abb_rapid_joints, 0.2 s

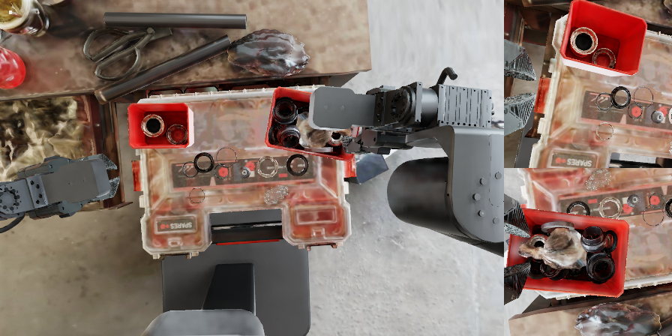R joints -26 -68 40 -146 20 73 86, 306 -253 136, 2 14 -99, 99 -11 0, 32. L joints 45 118 30 -151 83 48 7, 237 172 112, 9 -26 -96, -98 -19 -4, 16. Camera 260 -83 769, -3 0 -100, -4 -100 0
T_ROB_R: MoveAbsJ [-25.9,-67.8,40.3,-146.5,20.0,72.6,86.5], vmax, fine, tool0;
T_ROB_R: g_MoveTo 32.1;
T_ROB_L: MoveAbsJ [45.4,118.0,30.4,-150.8,82.7,47.9,6.9], vmax, fine, tool0;
T_ROB_L: g_MoveTo 15.9;

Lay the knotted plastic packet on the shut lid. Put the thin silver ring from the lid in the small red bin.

T_ROB_R: MoveAbsJ [-26.6,-67.8,41.0,-146.5,20.3,72.9,86.8], vmax, fine, tool0;
T_ROB_R: g_MoveTo 31.7;
T_ROB_L: MoveAbsJ [58.2,139.8,41.9,-149.2,98.3,44.2,21.5], vmax, fine, tool0;
T_ROB_L: g_MoveTo 15.5;
